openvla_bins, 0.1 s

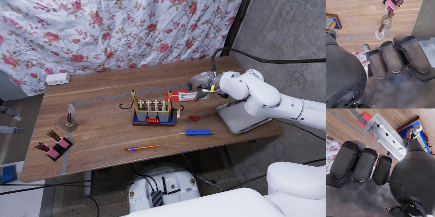R 143 -58 756, -5 54 84, 12 84 -53, 27, tips -45 -137 236, -46 -176 241, -20 -140 138, -1 -141 133, 16 -150 128. L -457 59 510, 37 53 76, -66 -42 62, 60, tips -91 129 214, -93 203 219, -43 153 124, -25 150 119, -9 162 112. Camera 878, 0 -57 -83

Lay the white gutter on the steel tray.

133 128 130 128 128 129 0 128 128 128 128 128 128 128 128 128 128 128 128 128 128 128 128 128 128 128 128 128 160 128 128 128 128 128 128 128 128 128 128 128 128 128 128 128
